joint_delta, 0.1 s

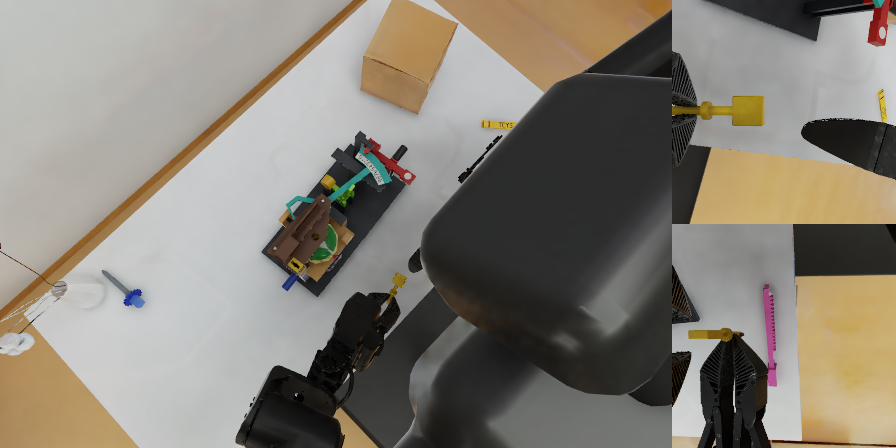R joints -25 -71 88 -130 72 -12 15, 111 -51 210, -1 71 -71, -2 71 71, 24. L joints 11 58 -56 -127 13 26 -16, 96 24 147, 2 -71 -70, -96 -20 18, 6. Camera 140 119 1049, 14 -14 -98, -70 -71 0

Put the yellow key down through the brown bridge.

R505520504510510511513501 L500500500500500500500494
